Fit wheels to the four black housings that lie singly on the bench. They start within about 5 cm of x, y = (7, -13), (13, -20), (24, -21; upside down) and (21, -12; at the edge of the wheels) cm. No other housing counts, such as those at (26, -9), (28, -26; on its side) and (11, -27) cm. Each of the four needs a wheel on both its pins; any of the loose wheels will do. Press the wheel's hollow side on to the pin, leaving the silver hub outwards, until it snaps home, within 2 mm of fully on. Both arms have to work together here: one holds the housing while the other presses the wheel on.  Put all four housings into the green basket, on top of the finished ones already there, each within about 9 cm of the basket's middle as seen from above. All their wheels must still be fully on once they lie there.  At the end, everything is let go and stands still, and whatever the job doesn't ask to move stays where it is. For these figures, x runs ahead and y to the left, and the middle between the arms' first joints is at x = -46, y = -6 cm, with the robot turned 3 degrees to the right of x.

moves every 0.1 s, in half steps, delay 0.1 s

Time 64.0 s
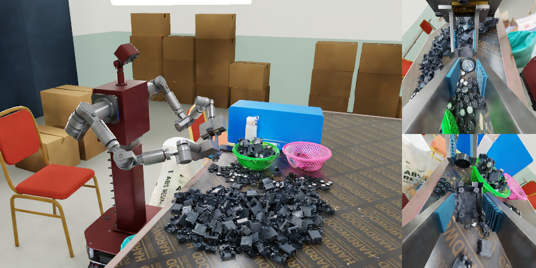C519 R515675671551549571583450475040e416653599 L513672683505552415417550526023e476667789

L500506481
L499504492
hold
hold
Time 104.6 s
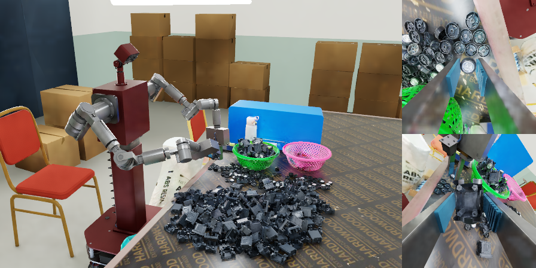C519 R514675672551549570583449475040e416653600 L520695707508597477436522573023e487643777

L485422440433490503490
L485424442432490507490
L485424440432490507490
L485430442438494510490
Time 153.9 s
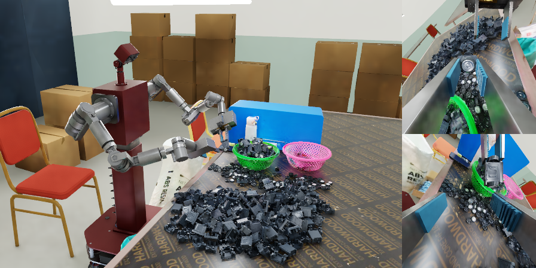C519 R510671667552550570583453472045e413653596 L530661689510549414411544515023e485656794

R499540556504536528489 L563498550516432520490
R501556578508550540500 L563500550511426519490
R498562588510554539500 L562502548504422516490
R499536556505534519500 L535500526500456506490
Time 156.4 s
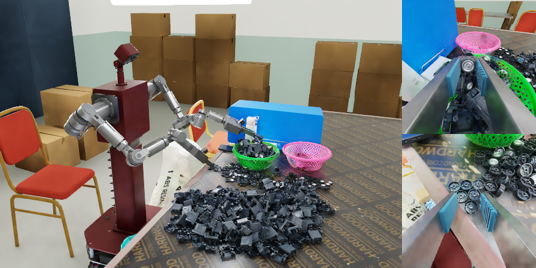C519 R509703699563570533548499412033e418662627 L569668720591541498498500400023e475663775

R500516500 L500530500
R500510500 L500520500
R500504500501500502467 L500508500500500500514
R500502500501500502467 L500502500500500500514
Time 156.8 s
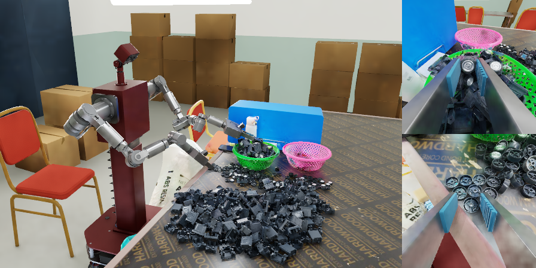C519 R509706699563570533548499412023e418663627 L569672720591541498498501400026e475664776

R500500500502500499478 L500500500500500500510
R500500500500500500478
R498500501500500500478
hold
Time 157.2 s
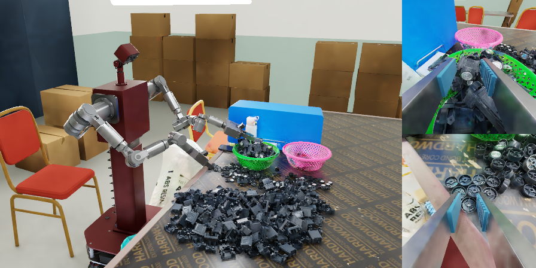C519 R509705698563570534548499412023e418663627 L569672720591541498497501400036e475664776

hold
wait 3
R500490500 L492496501
R500480500 L485490499
R501464497507506502490 L475480501503506503500
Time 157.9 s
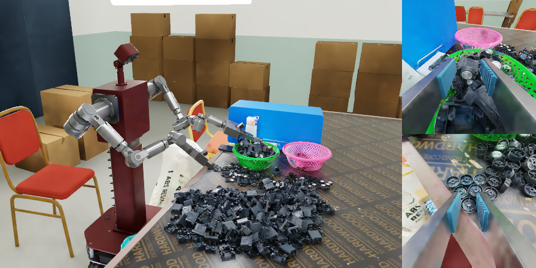C519 R508704699562571534548500412023e418663626 L567671720591541498498500400036e475664777

R502452495517510505490 L467470501505510507500
R505460490538522512490 L461476497507528514500
R505468485558534520490 L456486497513546523500e531488557
R504474482566536525490 L455496499511556526500e539482578
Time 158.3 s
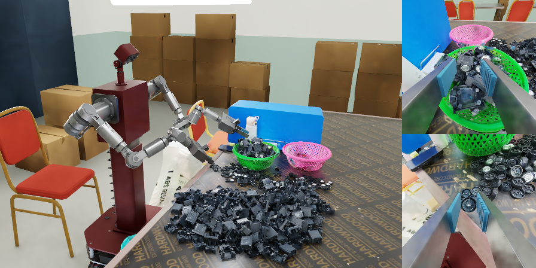C519 R510695697563565542532528409023e416665624 L558667719584551482476506403036e478664784

R504480482570536530490 L453500500511564526500
R506480481574536535490 L451502501510568522500
R506478481573534538490 L451500501506568517500
R506478481572530540490 L449500493495564515500
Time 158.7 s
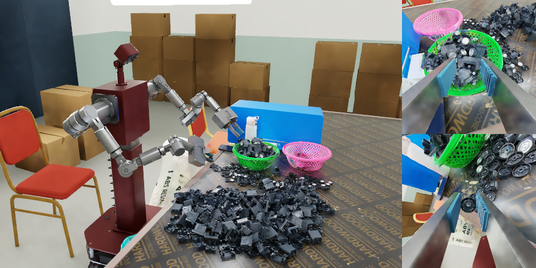C519 R511690693561553558496576435023e410671624 L547668719557566451430506429036e483660800

R506478481571526543490 L443506489486558516500
R507478483570524547490 L432514469470538522500
R505476483569520550490 L421524452456522533500
R505476483566516548490 L411530443451516541500
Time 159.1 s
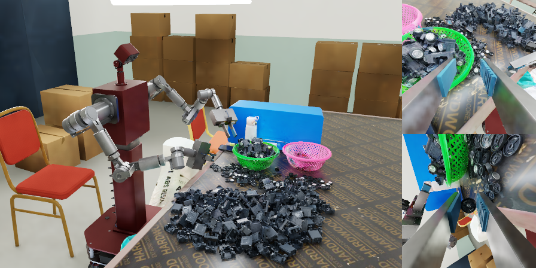C519 R512686687557539572457589486023e408674625 L533670712526558423412481456036e480663811

R505476485562514548490 L406534438449510546500
R503482490544508535490 L414530439454510544500
R502488493528504524490 L423530440462512541500
R501494497513500512490 L451520447476508528500
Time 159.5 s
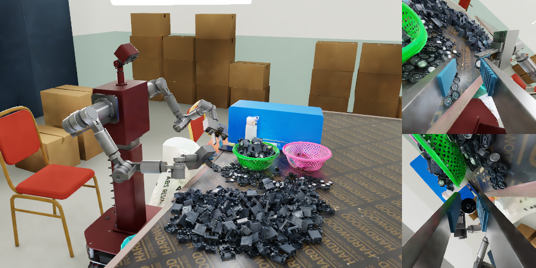C519 R513684685554529579435574517023e409673627 L516676701506537407420446474036e469675809

L475514454488504513500
L490510467494502506500
L497506480
L501502491
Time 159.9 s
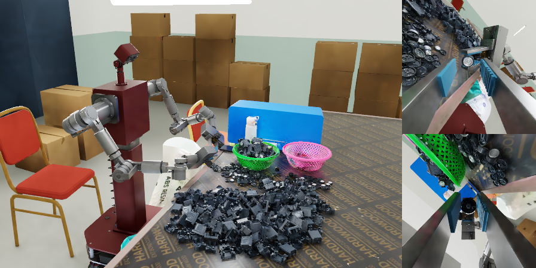C519 R513683685552528580432571519023e410673627 L511679692499528404426435482036e465678804

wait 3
L499502498
L499502496
L498504490
L499506485
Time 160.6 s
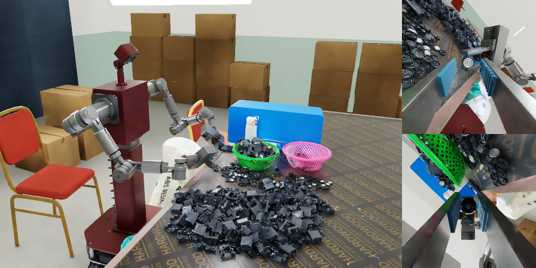C519 R513683685552528580432571519023e410673627 L511680691499528404426435482036e465678803

L501506485
L500506483
L499504485
L500502489
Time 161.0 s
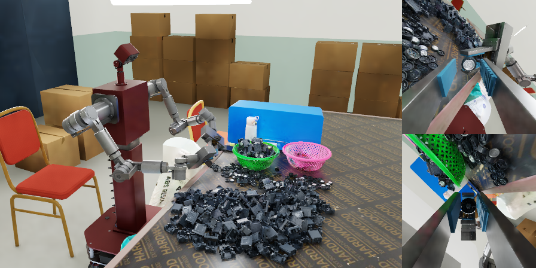C519 R513683685552528580432571519023e410673627 L511681687499528404426435482036e465678800

L501500496
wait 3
L501500497
L501502496
L499502496500500500464
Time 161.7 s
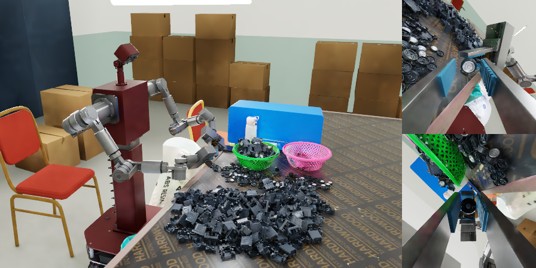C519 R513683685552528580432571519023e410673627 L511681686499528404426435482036e465678799

L499500498500500500464
L500500500500500500478
L500500500500500500478
L500500500500500500478
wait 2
R500500500500502500514
R500500500500502500514
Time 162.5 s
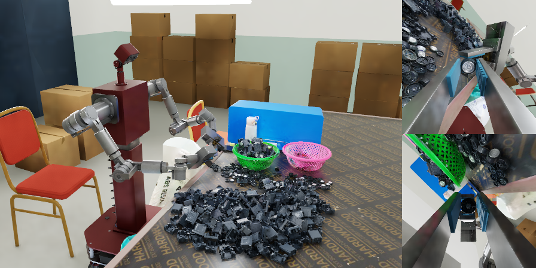C519 R513683685553528580432571520026e410673627 L511681686499528404426435482023e465678799

R500500500500500500510
hold
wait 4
R501502491 L501498508
R500504483 L502496516
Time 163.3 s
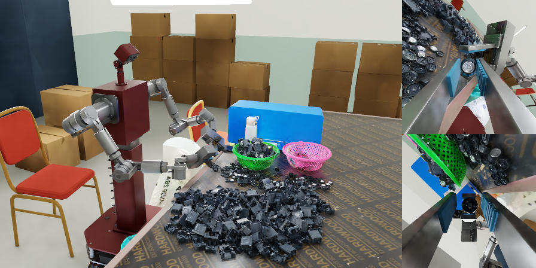C519 R513683685553528580432571520036e410673626 L511681686499528404426436482023e465678800

R504510475487498488500 L503500531510498498490
R509514467475496477500 L504504545518498498490
R518516468457492464500 L511518554539496497490
R523516470441488453500 L517534560558494496490
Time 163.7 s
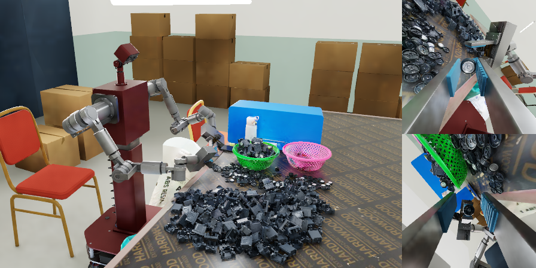C519 R514685680554532578442581507036e410672624 L511682694501539408426438474023e468676803

R526516472434484452500 L518538562566496493490
R528518471431480450500 L522542567573496495490
R528516473430476453500 L522538567573498497490
R527516473429474455500 L521536565572500500490
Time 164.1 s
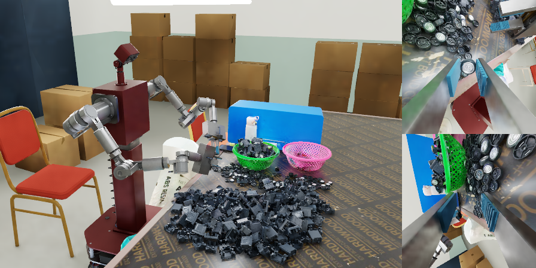C519 R520689674559549564483586451036e413667619 L516692710505583444427465442023e483659799

R528516473428472458500 L520536563573502503490
R528516473427470462500 L520534561572502504490
R525516474428464466500 L515532548554502504490
R526516472427462469500 L508534535540502505490
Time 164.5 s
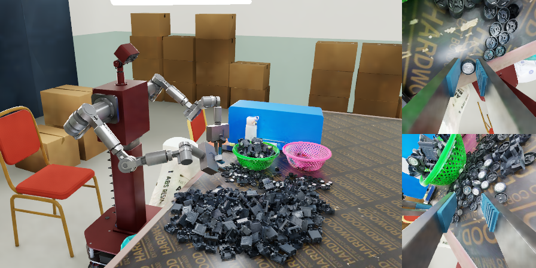C519 R526693668562562548521546414036e418660616 L520700722501600490427494432023e490644784

R525516476434466475500 L504536518520500503490
R522518479442466480500 L501536504506500500490
R515524488462478488500 L502524499
R508530493481490494500 L500516500
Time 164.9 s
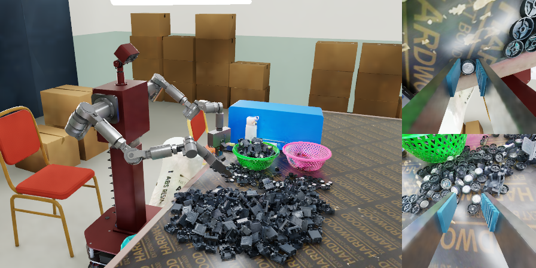C519 R531696662563570534545502411036e422653615 L520707725500600500427500431023e489642778

R503526497493494498500 L500508500
R500518500 Le494510494
R501508502 Le494510494
R500502500
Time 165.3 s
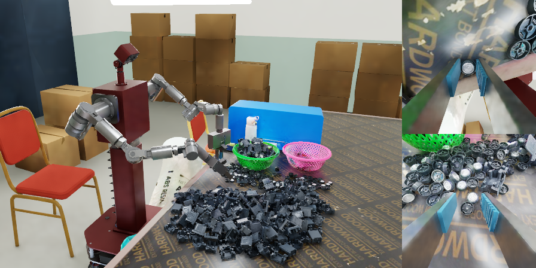C519 R531701662563571533548499412036e423653616 L521708725501600500427501432023e488643778

hold
hold
R500502500 L500500500500500500514
R498504501 L500500500500500500514
R498508501 L500500500500500500510
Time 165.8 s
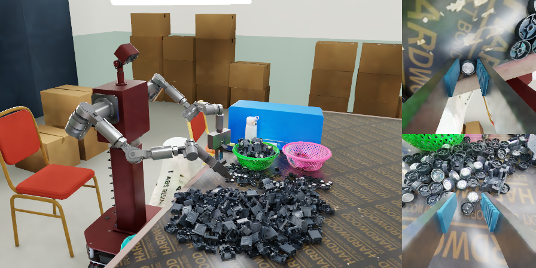C519 R531701662563571533548499412036e423653616 L520708725500600500427501432031e488643778

R499512503
R499516503 L500492500
R498520501 L500486500
R498516501 L500476500
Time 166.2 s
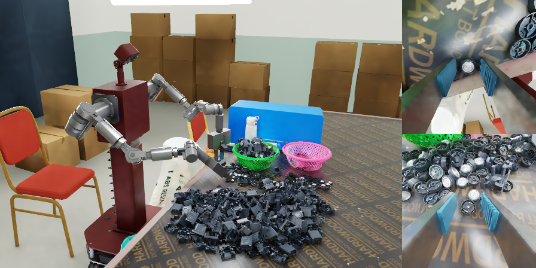C519 R531704662563570533548499412036e422654617 L520707725500600501427501432036e488643777

R500510500 L500466500
R500506500500500500464 L500470500
R500502500500500500464 L500480500
R500500500500500500478 L500490500
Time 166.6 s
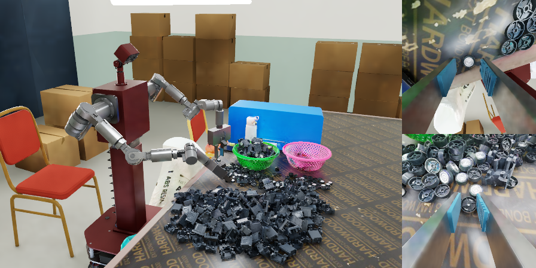C519 R531706662563570533548499412023e422655617 L520701725500600501427501432036e489641777

R500500500500500500478
R500500500500500500478
hold
R500490500 L497492491489500498500
R500478500 L494486483478500497500
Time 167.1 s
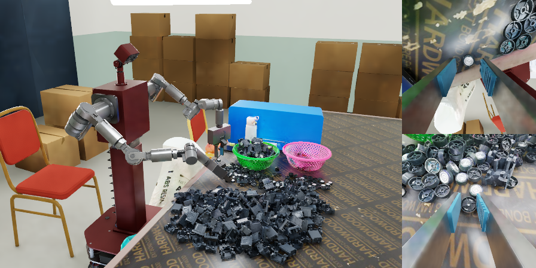C519 R531706662563571533548499412023e422655617 L520700725501600499427500432036e489642779

R497464503507506502490 L488474468454498495500
R494454506517512505490 L484464455436498493500
R486460516538522512490 L482458451428500496500
R481466524557532518490 L481454447423500498500
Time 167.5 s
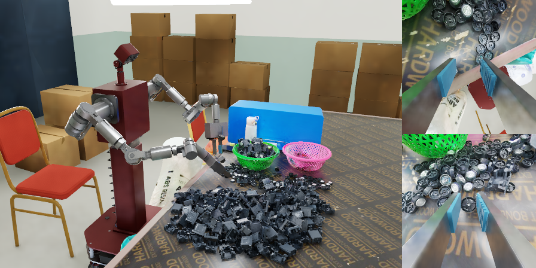C519 R530695666564567539539516409023e421656616 L517691714505589455426473438036e484656795

R477474530566536525490 L480452450422500501500
R473482531570536530490 L480454450425502504500
R474480533574534533490 L481458447427504505500
R474480533573532538490 L481460447432506505500
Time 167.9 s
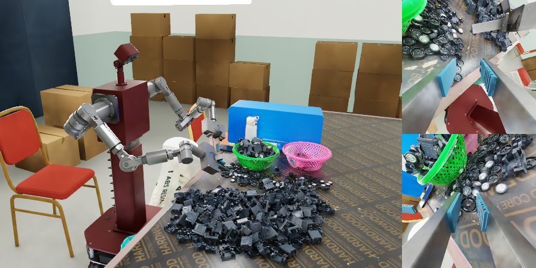C519 R524691672562556554505567425023e416663617 L513681702503550413424444466036e472673805

R474478533572530542490 L487476452455504505500
R474480533571526543490 L493492456476502504500
R474478533569522545490 L496498465488502502500
R474478533569520550490 L498504477
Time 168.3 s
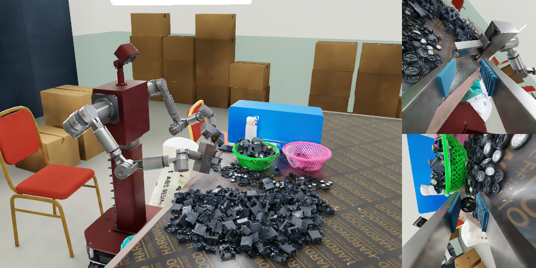C519 R518687678559543569466590473023e412669621 L510678693499528404426436482036e464679803

R474478533565516551490 L498502490
R476480528560512549490
R482484521544508535490e495510527
R488492515527504522490e497506522
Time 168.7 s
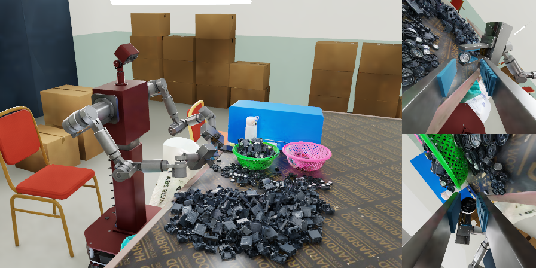C519 R514682684554530579437576515023e410672625 L510679692499528404426435482036e464679801

R494496506513502512490
hold
hold
hold
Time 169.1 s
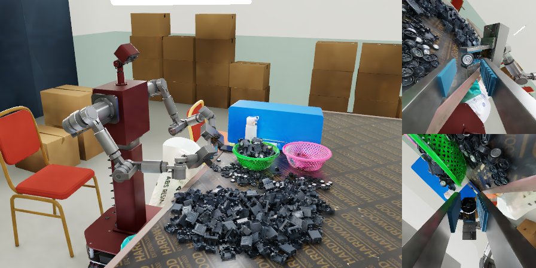C519 R513682685553528580433571520023e410673627 L510679692499528404426435482036e464679801

L501500496
L502500493
L503502486
L504504482
L501504480
L501504478
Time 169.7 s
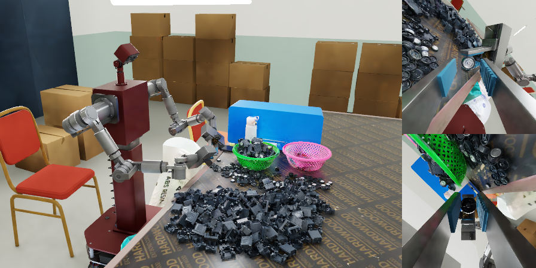C519 R513682685553528580433571520023e410673627 L511679688499528404426435482036e464679798

L501504485
L499502492
L501502496
hold
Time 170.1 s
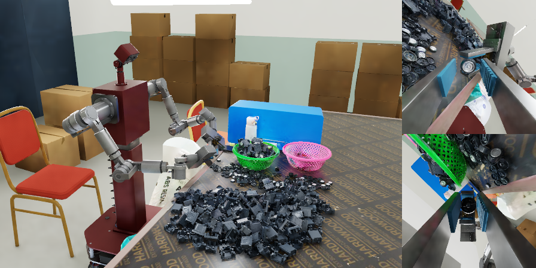C519 R513682685553528580433571520023e410673627 L511680686499528404426435482036e464679797

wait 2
L499500498
L499500496
L499500498500500500464
L499500498500500500464
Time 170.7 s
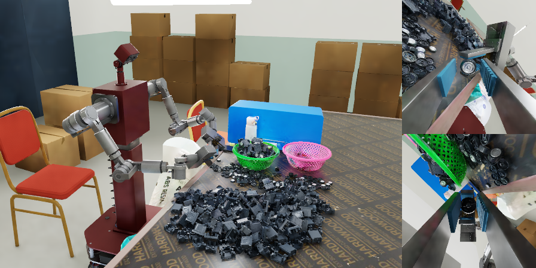C519 R513682685553528580433571520023e410673627 L511680685499528404426435482029e464679796

L499500498500500500478
L500500500500500500478
L500500500500500500478
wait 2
R501500502500500500514
R501500502500500500514
R500500500500500500510
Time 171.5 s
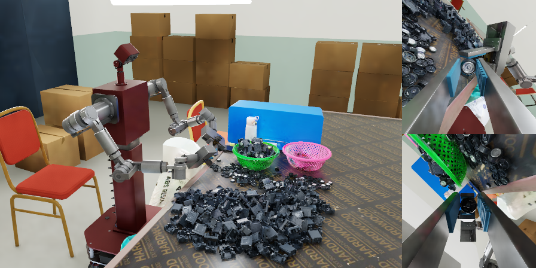C519 R513682685553528580433571520036e410673627 L511680685499528404426436482023e464679796

hold
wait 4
R501504491 L498498507
R501506485 L499496515
R511508473487502488500 L501490525501500491490
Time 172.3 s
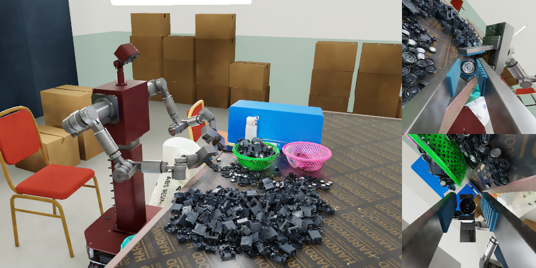C519 R513682684553528580433571520036e410673627 L511680686499528404425436482023e465678797

R523510462474504475500 L501484532505502483490
R540512462454506461511 L499476528511510460490
R553512464438506452511 L500468519516516439490
R559510464429504449500 L499464515521520429490
